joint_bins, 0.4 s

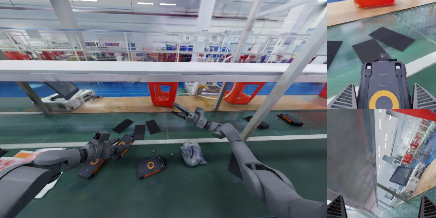R joints -32 -20 3 -71 59 -58 58, 610 -59 266, 43 88 22, 47 -1 -88, 119. L joints 90 29 -30 -144 -23 55 -29, 431 280 105, 71 -32 -63, -42 -91 -1, 91. Base. Camera 49 24 639, 83 -2 -56, -1 -100 2

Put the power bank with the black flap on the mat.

128 128 128 128 128 128 128 255 165 139 120 146 139 82 99 107 128 128 128
